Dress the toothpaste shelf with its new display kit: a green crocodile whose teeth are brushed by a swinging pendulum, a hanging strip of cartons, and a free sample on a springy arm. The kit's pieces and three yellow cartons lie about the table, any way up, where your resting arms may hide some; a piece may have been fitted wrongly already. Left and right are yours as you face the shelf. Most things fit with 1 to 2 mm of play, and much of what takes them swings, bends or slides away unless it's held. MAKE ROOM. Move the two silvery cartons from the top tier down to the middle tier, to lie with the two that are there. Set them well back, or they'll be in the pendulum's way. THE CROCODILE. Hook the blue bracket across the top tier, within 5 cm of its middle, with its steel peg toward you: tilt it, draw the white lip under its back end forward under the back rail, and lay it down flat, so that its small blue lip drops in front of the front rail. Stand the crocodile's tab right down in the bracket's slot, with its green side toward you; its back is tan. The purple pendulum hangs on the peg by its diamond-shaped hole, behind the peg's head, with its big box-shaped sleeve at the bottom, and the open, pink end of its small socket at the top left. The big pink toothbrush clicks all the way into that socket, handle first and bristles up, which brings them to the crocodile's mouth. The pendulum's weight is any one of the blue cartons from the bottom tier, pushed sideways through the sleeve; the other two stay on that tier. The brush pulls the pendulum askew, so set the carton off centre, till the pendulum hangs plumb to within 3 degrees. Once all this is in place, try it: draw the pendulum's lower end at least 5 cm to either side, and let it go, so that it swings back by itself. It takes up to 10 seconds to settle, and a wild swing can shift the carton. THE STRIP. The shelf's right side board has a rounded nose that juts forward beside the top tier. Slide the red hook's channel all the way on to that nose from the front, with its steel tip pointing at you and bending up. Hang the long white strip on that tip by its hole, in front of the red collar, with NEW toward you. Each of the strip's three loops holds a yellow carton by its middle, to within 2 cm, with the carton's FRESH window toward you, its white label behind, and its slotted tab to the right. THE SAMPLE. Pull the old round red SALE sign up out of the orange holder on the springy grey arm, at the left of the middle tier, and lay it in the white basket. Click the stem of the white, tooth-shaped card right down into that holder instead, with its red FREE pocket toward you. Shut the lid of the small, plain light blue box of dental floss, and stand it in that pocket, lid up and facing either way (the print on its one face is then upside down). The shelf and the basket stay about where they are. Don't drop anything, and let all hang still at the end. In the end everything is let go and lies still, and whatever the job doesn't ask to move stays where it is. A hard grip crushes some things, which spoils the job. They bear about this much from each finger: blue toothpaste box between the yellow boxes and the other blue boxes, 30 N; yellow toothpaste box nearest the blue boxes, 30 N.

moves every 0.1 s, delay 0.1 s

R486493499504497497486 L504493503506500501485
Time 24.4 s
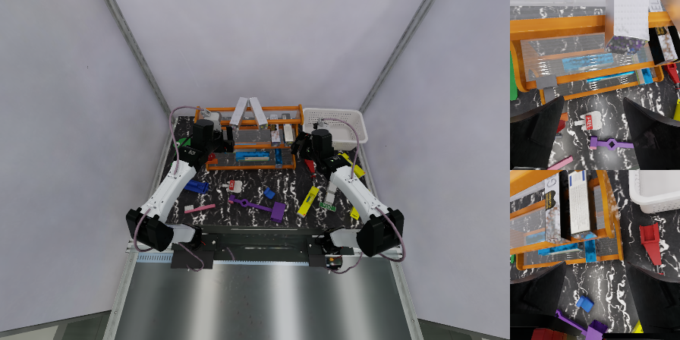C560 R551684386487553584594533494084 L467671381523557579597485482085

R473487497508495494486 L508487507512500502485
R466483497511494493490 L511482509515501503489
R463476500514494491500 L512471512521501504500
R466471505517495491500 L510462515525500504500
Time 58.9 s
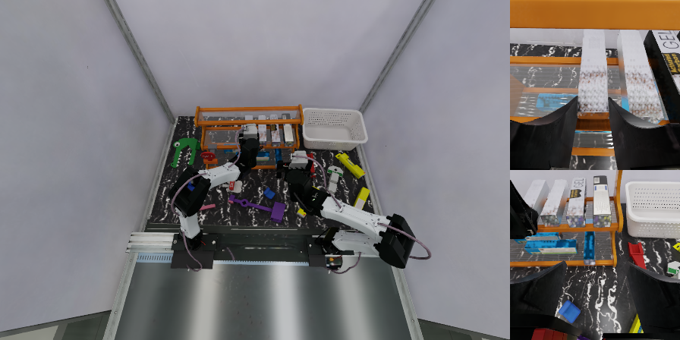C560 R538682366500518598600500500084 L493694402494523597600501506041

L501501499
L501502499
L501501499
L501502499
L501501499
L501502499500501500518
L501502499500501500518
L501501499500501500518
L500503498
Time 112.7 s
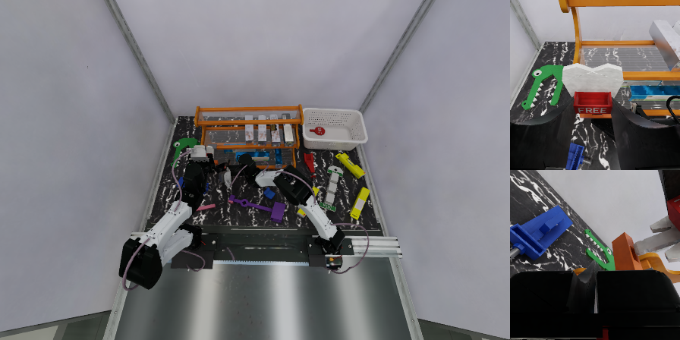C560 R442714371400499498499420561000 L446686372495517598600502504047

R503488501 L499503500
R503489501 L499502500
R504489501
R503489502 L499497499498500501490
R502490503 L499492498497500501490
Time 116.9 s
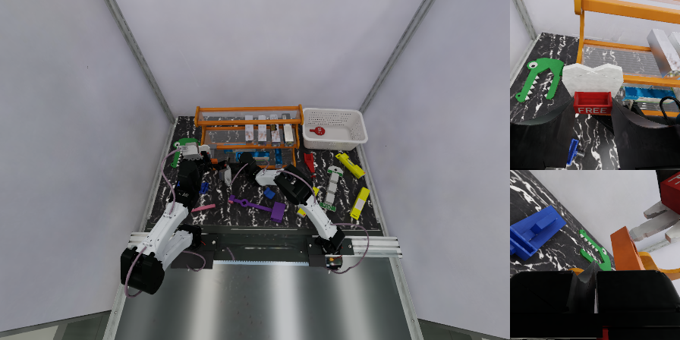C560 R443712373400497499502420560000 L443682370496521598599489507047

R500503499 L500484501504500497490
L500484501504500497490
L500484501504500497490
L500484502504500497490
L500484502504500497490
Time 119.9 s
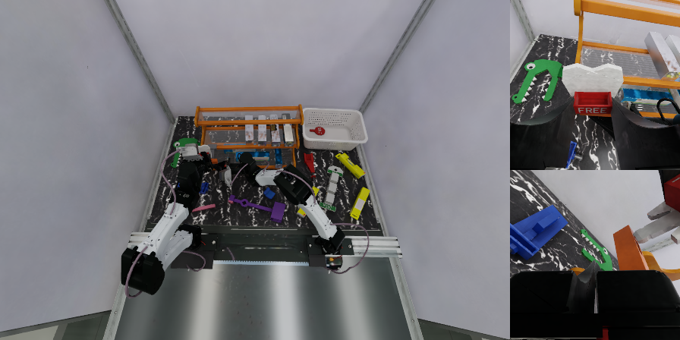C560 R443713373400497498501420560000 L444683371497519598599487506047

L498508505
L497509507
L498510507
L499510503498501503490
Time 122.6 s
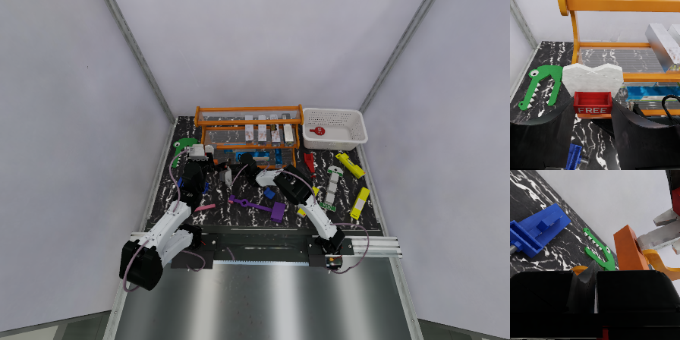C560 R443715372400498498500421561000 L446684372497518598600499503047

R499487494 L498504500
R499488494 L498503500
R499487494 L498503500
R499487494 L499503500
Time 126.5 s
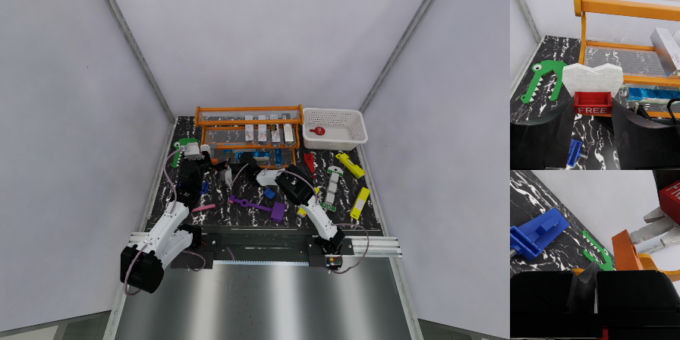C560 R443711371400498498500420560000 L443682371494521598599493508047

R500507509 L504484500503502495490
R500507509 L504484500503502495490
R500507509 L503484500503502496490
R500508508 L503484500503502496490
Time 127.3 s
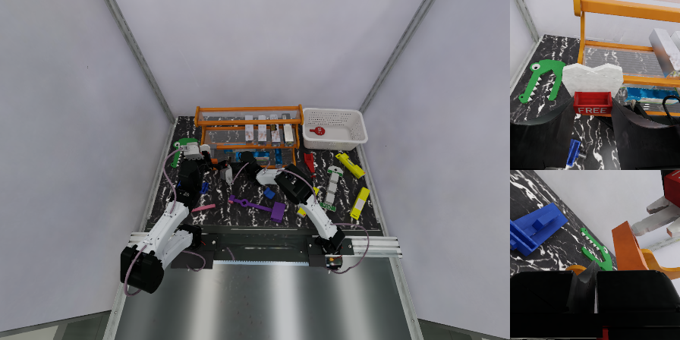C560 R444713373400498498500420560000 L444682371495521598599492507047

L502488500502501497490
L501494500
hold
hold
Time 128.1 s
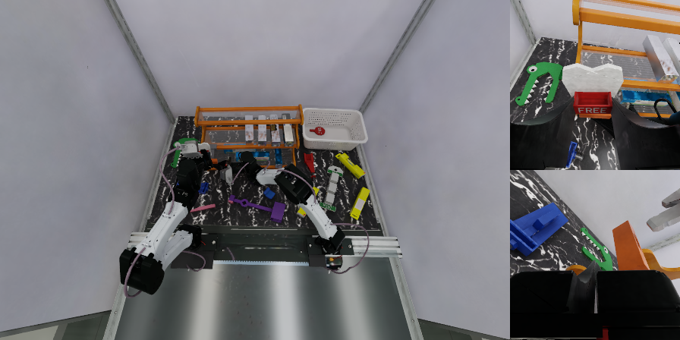C560 R444713373400498498500420560000 L444679371496519598599489506047

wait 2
L500503501
L500506502
L499510502
L498513503499499500490
L499515502
L501519501
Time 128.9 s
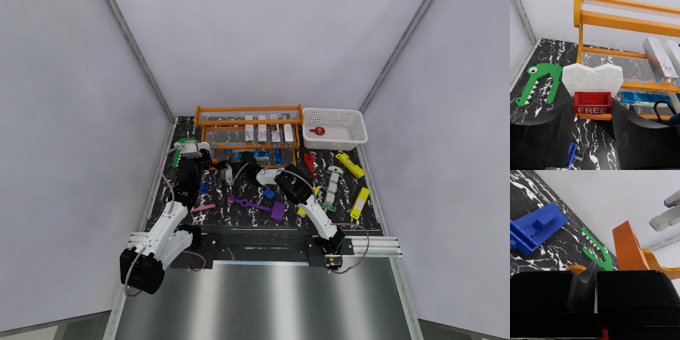C560 R444713373400498498500420560000 L444678371496519598599488506047

L502521499499501500490
L502521499
L503520499
L502518499
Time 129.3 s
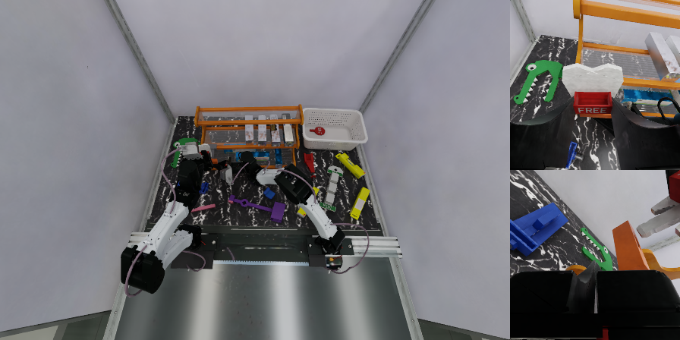C560 R444713373400498498500420560000 L444682371496520598599488506047

L501515502
L500515504
L499516505498500501490
L499518505497499501490
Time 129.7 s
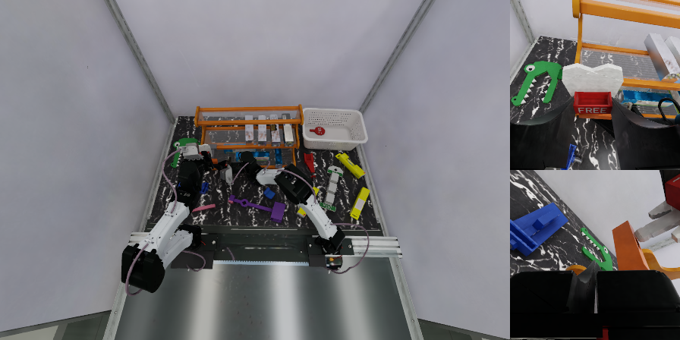C560 R444713373400498498500420560000 L444683372496518598599488506047

L500517501497500504490
L500516498497501506490
L499514495497501507490
L499514494497501508490
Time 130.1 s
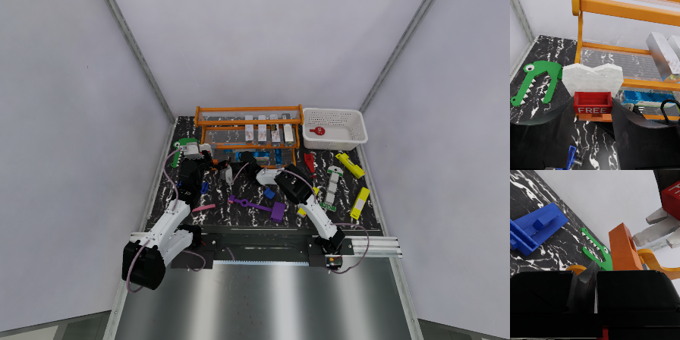C560 R444713373400498498500420560000 L444684373496519598599488506047

R499498497 L499513493497501509490
R497497494 L498514493497501509490
R498497494 L497516493496501508490
R498496493 L501518495496500508490
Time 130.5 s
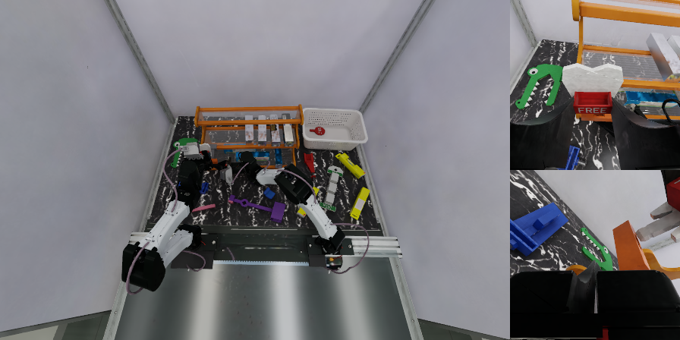C560 R444713373400498498500420560000 L443682372496517598600492505047

R498495491 L504518497496500509490
R498494490 L506518498496500509490
R499493490 L508519500496500509490
R500493491 L505518500496500507490
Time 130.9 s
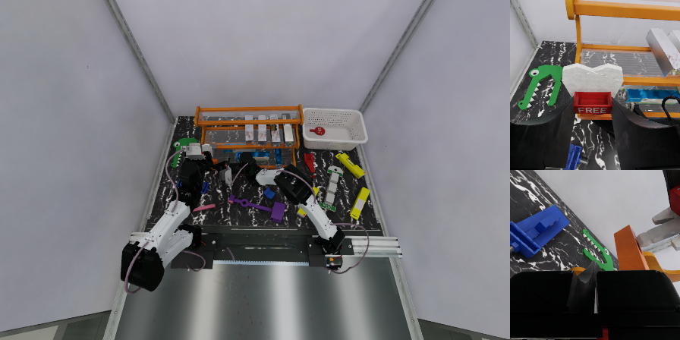C560 R443713372400498497499420560000 L445683372497518598600496504047

R502493493 L503515499497500506490
R502493494 L500512498498499505490
R503493495 L500511498498499504490
R503492495 L499511498498499504490
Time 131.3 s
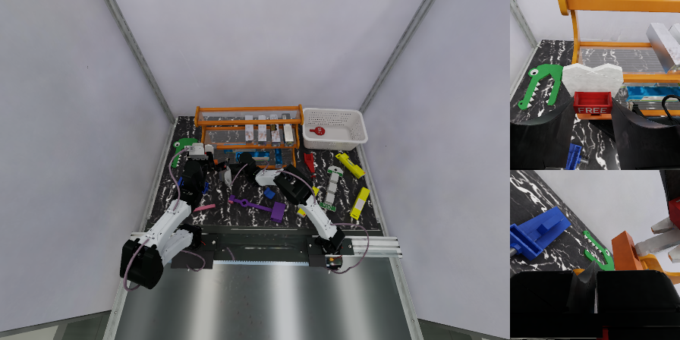C560 R442713371400498496499420560000 L446684373497519598600499503047

R503492495 L499512498498499504490
R503492495 L499512498498499504490
R502492495 L499512498498499504490
R503492495 L499512498498499504490
R502490496 L500512498498499504490
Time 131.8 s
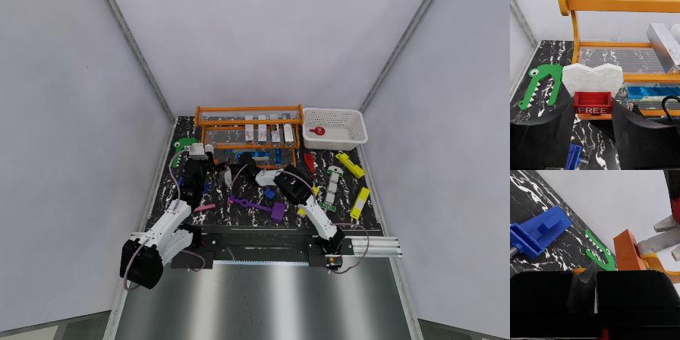C560 R443714371400499497499420560000 L446684373497519598600499504047

R501487497 L499512498498499504490
R501487497 L499511498497499503490
R501486497 L499509499
R501486497 L499508499
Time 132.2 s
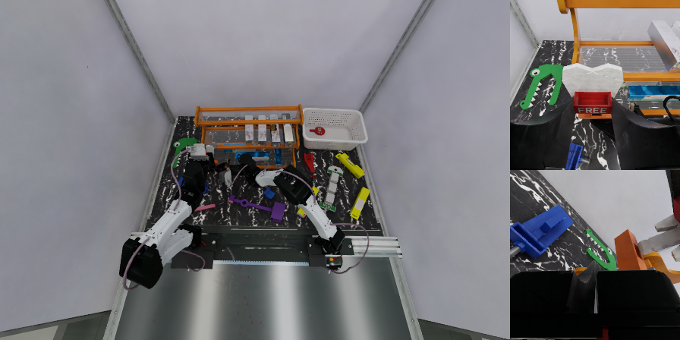C560 R443715371400499497499421561000 L446685372496519598600501504047

R501487497 L499508499
R501486497 L499508499
R501486497 L499507499
R501486497 L499507499
R501486497 L499507499
R501487497 L499507499
R501487497 L499507499
R500489498 L499507499
R500494499 L499506498
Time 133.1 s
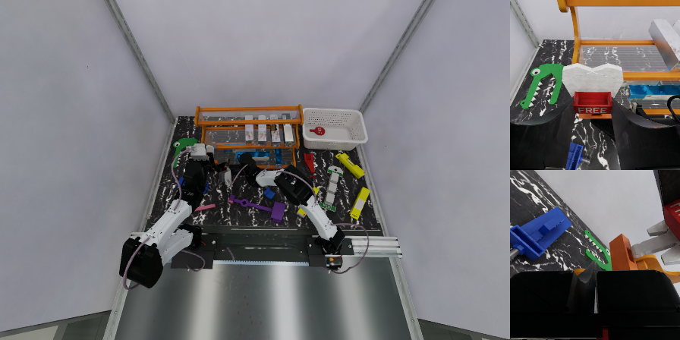C560 R443713370400499497499420560000 L446686372496519598600501504047

R501496499 L499506498
R501497499 L499505498
R501497499 L499505498
R501496499 L500504499
R501496499 L500504499
R502497503 L500500498
R504498506 L499495497497500501490
R504499507500500500500 L498490497498500500490
R503500507 L498485498
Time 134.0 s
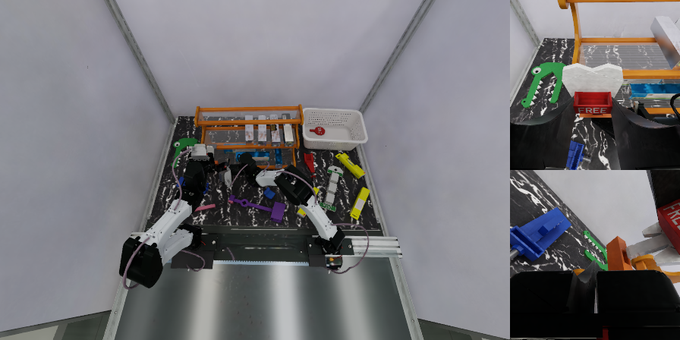C560 R443713370400499497499420560000 L446687372495521598600502505047

R502500506 L497479499502500498490
R502500507 L497479500503499497490
R502500507 L498483500502500497490
R502501508 L497483499502500493490
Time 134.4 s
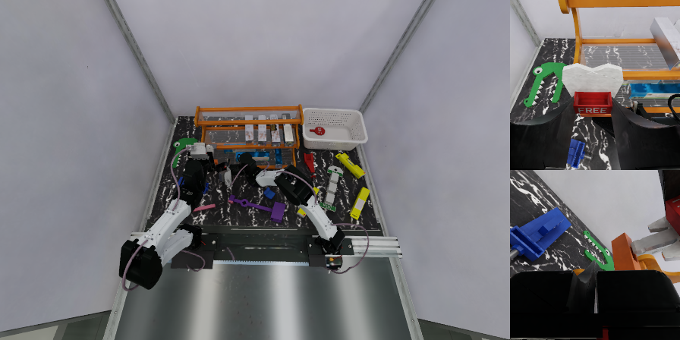C560 R443713370400499497499420560000 L446684372495521598600502505047

R502502509 L496482498503499489490
R503503511499500500500 L495481498503499485490
R502503510 L497482498503499486490
R502503509 L500485499503500489490
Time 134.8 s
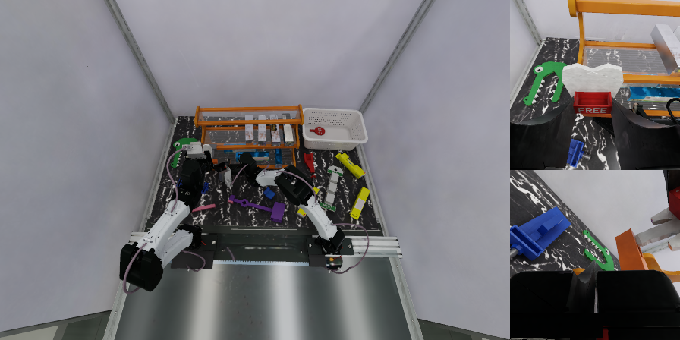C560 R443713371400499498500420560000 L444682371493521598600497507047

R501503508 L503486500503501492490
R500503507 L503485500503502494490
R500503507 L503485500503502495490
R500503507 L503485500503502495490
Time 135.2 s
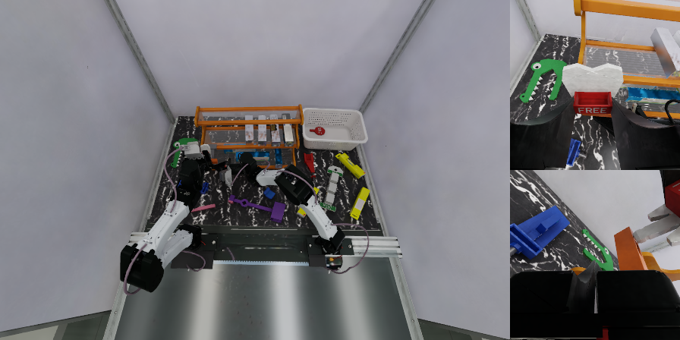C560 R443712371400499498500420560000 L444682371493522597599493508047

R500504506 L503485500503502496490
R501504506 L503485500503502496490
R501506506 L503485500503502496490
R501509504 L502485500503502496490
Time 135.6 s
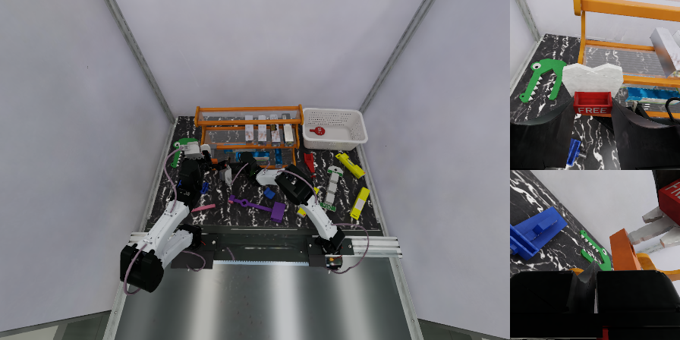C560 R443711372400498498501420559000 L444682371493522597599493508047

R501508504 L502485500503502496490
R500508504 L502486501503502496490
R500509504 L501488501503501496490
R501508504 L501488501503501497490
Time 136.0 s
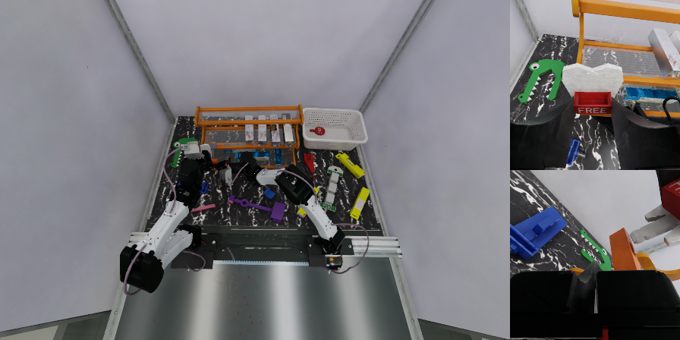C560 R443711372400498498501420559000 L444682371495522597599492507047

R501509504 L501488501503500497490
R501509504 L500488501503500497490
R501509504 L501488501503500497490
R501509504 L501488501503501497490
R501509504 L501488501503501497490
R500509503 L501488501503501497490
R500509502 L500488501503500497490
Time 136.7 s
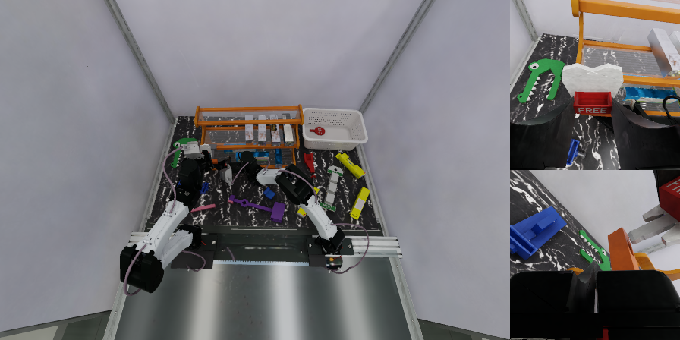C560 R443711373400497498501419559000 L444682371495522597599492507047

R500509500 L500488501503500497490
R499506499 L500489501503500497490
R499506500 L500491501503500498490
R499506500 L500491501502500498490
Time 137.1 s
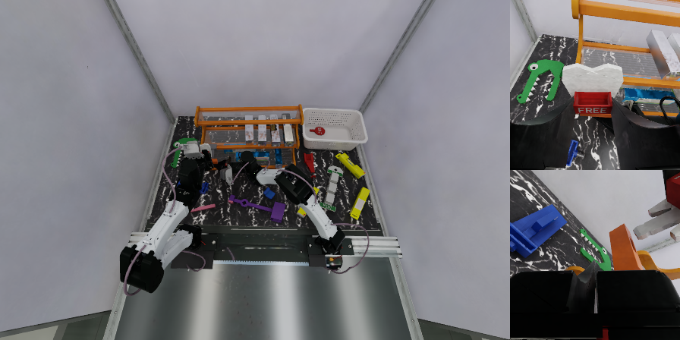C560 R444712373400498498500420559000 L444681371495521598599491507047

R499506499 L500491501502500498490
R500506499 L500491501502500498490
R500506499 L500492501502500498490
R500506499 L500493500
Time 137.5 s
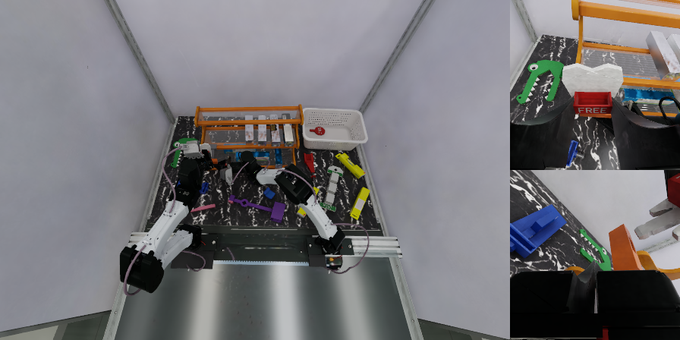C560 R443712373400498497501419559000 L444681371495521598599490507047

R500506499 L500493500
R500506499 L500494500
R500506499 L500494500
R500506499 L500494500
R500505499 L500494500
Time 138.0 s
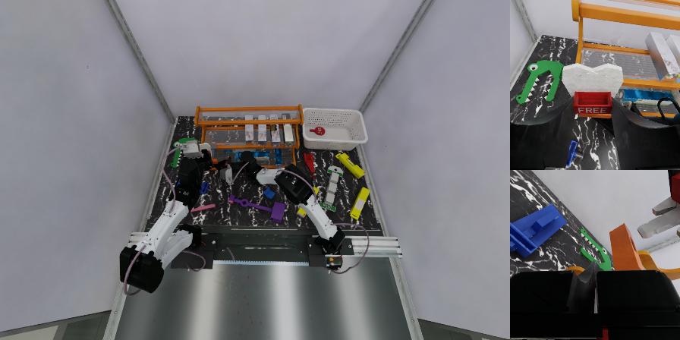C560 R443712373400498497500420560000 L444680371495521598599490507047

R500503499 L500494500
L500495500
L499497501
hold
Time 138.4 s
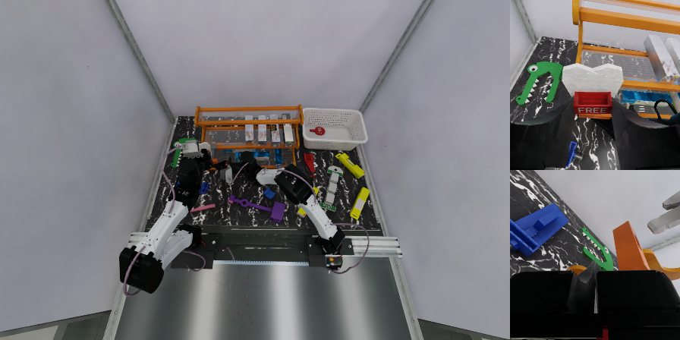C560 R443713373400499497500420560000 L444679371495520598599489507047

hold
hold
hold
hold
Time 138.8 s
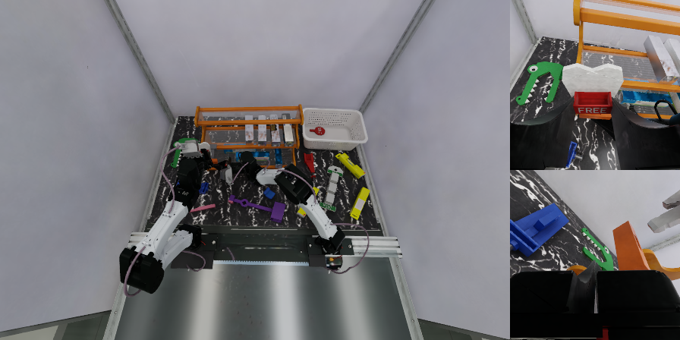C560 R443713373400499497500420561000 L444679371495520598599489507047

L500502500501501499490
L500504500502502498490
L498507500502502498490
L497511499
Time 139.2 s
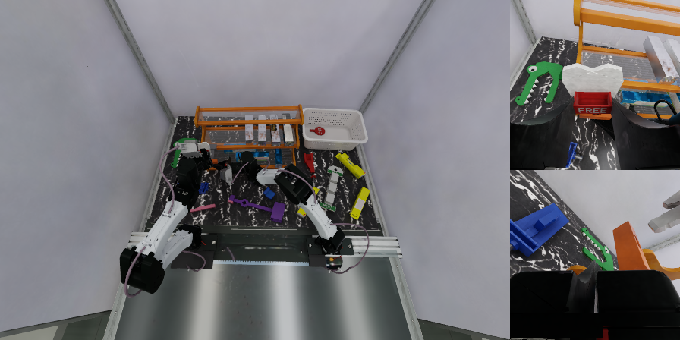C560 R443713373400499497500420561000 L444678371496519598599488506047

L498515498
L500518498
L502517498
L503517497
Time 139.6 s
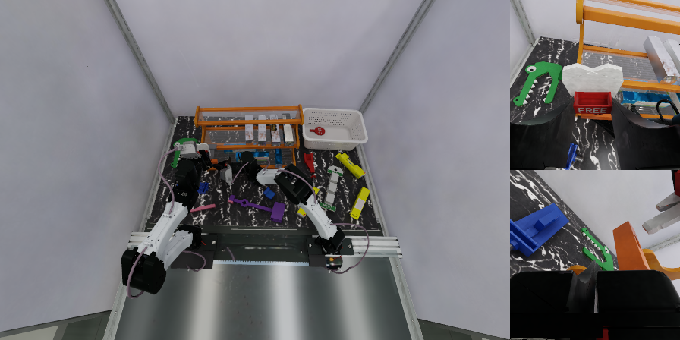C560 R443713373400499497500420561000 L443680371497518598599487505047

L503518497
L503518497
L501515500
L499513502
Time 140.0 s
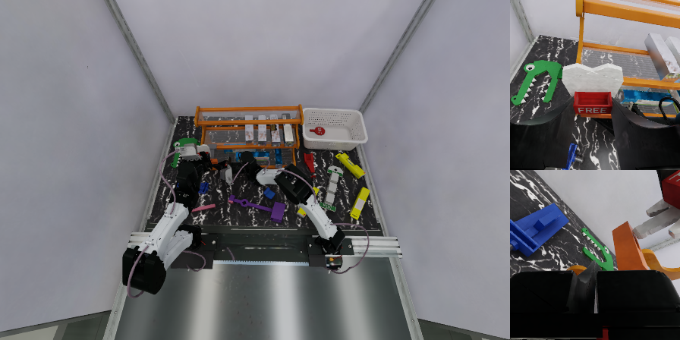C560 R443713373400499497500420561000 L443683371497518598599486505047

L499515504
L500517505
L500517501497501503490
L501517497496501505490
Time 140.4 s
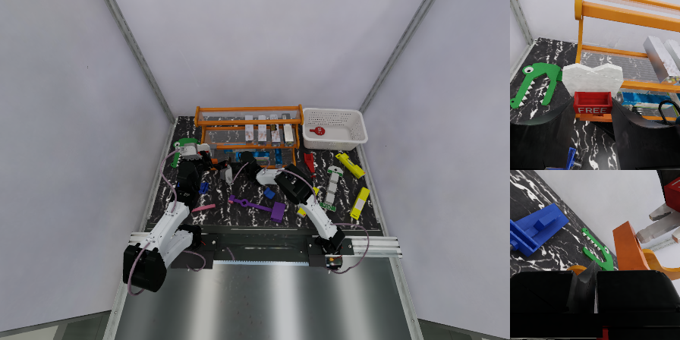C560 R443713373400499497500420561000 L443683373498516599599486505047

L500517494496501507490
L500517493496501508490
R499499497 L498517492496501509490
R498499493501500498500 L497517492496501509490
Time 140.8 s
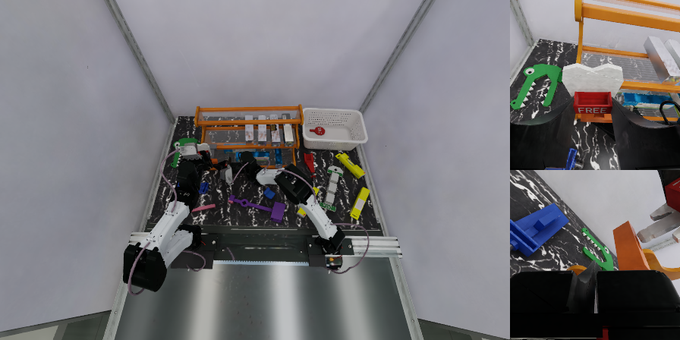C560 R443713373400499497500420561000 L443682373498515599599487504047

R499499494 L498518493496501508490
R500497494 L501518495496500508490
R500491493503500499500 L505519497495500508490
R500486493504500499500 L507519498495500508490
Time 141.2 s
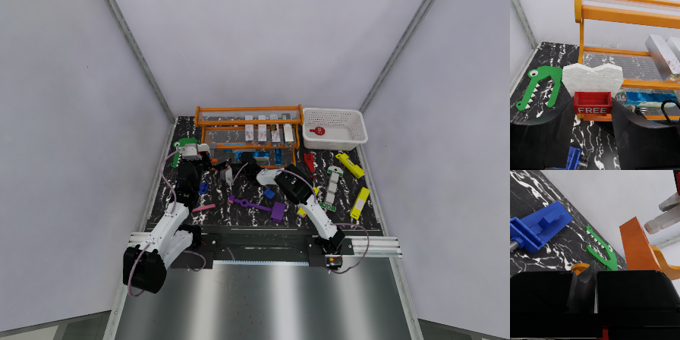C560 R444716373400501497498422562000 L443682372498515599600491504047

R500481493505500500500 L508519499495500509490
R499476494506500501500 L505517499496500508490
R499473495506500502500 L502514499497499506490
R498474497506501502500 L500512499498499505490
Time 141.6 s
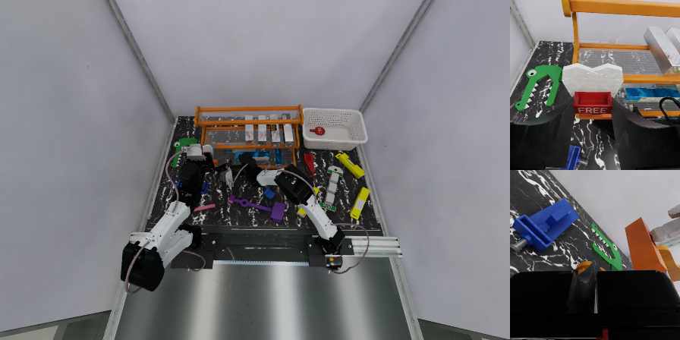C560 R444717371400504497495422562000 L445684372499517599600496502047

R499477497505501502500 L500512499498499504490
R499480498504501502500 L500512499498499504490
R499480497504501502500 L500512498497499504490
R498479498504500502500 L500513498497499504490
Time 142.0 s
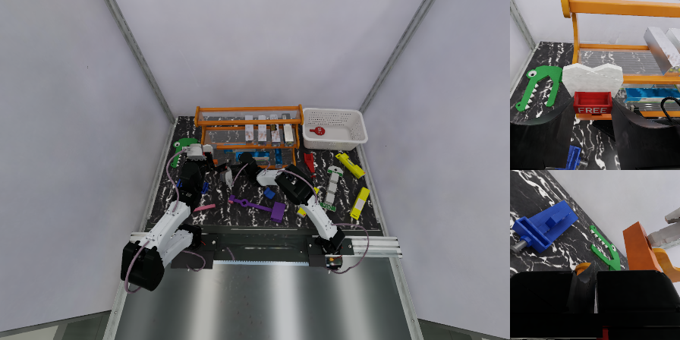C560 R444717371400504497495421562000 L445684372499517599600496502047

R499479498505500502500 L500513498497499504490
R498478498505500503500 L500513498497499504490
R498477498505501503500 L500512498497499504490
R498477499505501503500 L500513498497499504490
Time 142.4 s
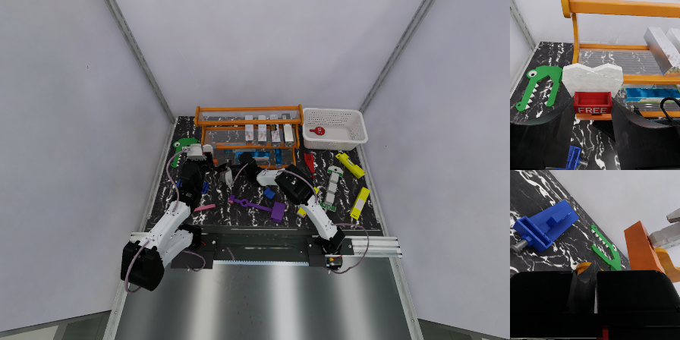C560 R444717371400504497494422562000 L445684372498517599600496502047

R498477499505501503500 L499512498497499504490
R498477498505501503500 L499511498498499503490
R498477498505501503500 L499511498498500503490
R498477498505501503500 L499511498498499503490
R498477498505500503500 L499511498498500503490
R499477498505500503500 L499512498497500503490
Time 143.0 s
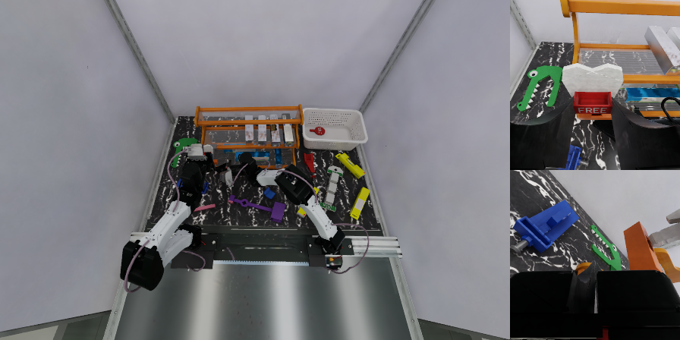C560 R444717371400504496495422562000 L446684372498517599600497503047

R499479499504501503500 L499512498497500503490
R499483499503501502500 L499512498497500503490
R499486499503501502500 L499512498497500503490
R499486499503501502500 L499512498497500503490
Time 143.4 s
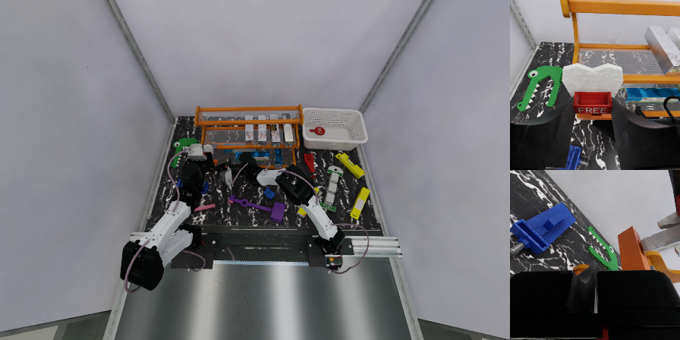C560 R444715371400503496495421561000 L446684372498517599600497503047

R499486499503500502500 L499512498497500503490
R499486499503500502500 L499511498498499502490
R499486499503500502500 L500508499
R500486499503501502500 L500504499
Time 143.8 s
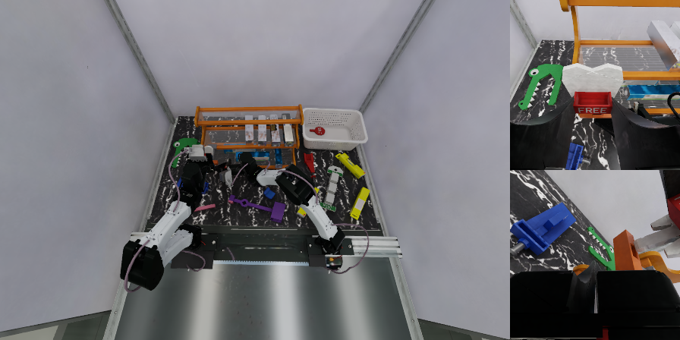C560 R444715370400503497495421561000 L445686372498518598600499503047

R500486499503501502500
R500487499503501502500
R499488500503500502500
R499490500
